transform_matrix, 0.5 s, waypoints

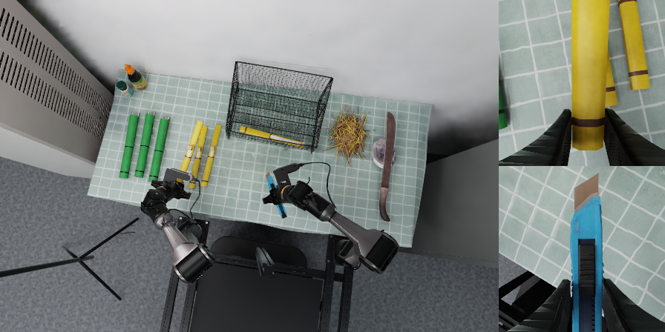R 167 -8 156, 6 25 -97, 44 -88 -20, 24. L 170 357 104, 40 -9 -91, -24 -97 -1, 23. Camera 40 73 1308, 19 2 -98, 11 -99 0
right matrix: 0.896 0.439 0.064 0.167 0.412 -0.876 0.249 -0.008 0.165 -0.197 -0.966 0.156; gripper: 0.024
left matrix: 0.886 -0.238 0.399 0.170 -0.220 -0.971 -0.090 0.357 0.409 -0.008 -0.913 0.104; gripper: 0.023

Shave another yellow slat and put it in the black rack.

right matrix: 0.896 0.439 0.064 0.167 0.411 -0.877 0.249 -0.008 0.165 -0.197 -0.966 0.156; gripper: 0.000
left matrix: 0.600 -0.757 0.259 0.184 -0.709 -0.653 -0.266 0.229 0.371 -0.024 -0.928 0.105; gripper: 0.000
